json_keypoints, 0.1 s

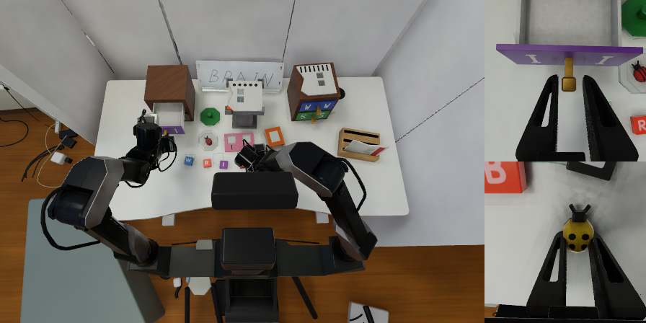R 253 -59 18, 19 2 -98, 7 -100 -1, 23. L 364 274 152, 72 0 -70, 0 -100 0, 26. Camera -10 8 983, 32 0 -95, -2 -100 0
{"right": {"points": [229.5, -61.9, 135.6, 251.1, -37.6, 18.0, 254.2, -80.8, 17.6]}, "left": {"points": [277.9, 273.6, 235.9, 363.8, 250.8, 152.1, 363.9, 296.4, 152.1]}}

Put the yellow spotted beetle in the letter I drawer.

{"right": {"points": [230.5, -60.9, 135.5, 250.6, -28.0, 17.6, 255.0, -90.0, 17.5]}, "left": {"points": [277.9, 275.0, 235.9, 363.5, 240.7, 152.3, 364.1, 306.7, 151.9]}}
